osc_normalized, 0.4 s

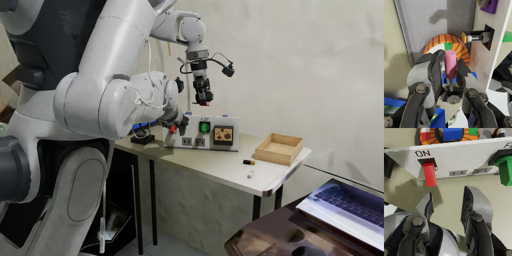R 270 -90 97, 71 32 -63, 40 -91 -1, 37. L 418 -91 152, 0 -19 -98, -87 -48 10, 13. Camera -517 -756 445, 75 58 -32, 61 -79 0

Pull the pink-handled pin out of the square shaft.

[0.000, 0.000, 0.000, 0.000, 0.000, 0.000, 0.40, -0.034, -0.093, 0.021, -0.107, 0.046, 0.033, 1.00]
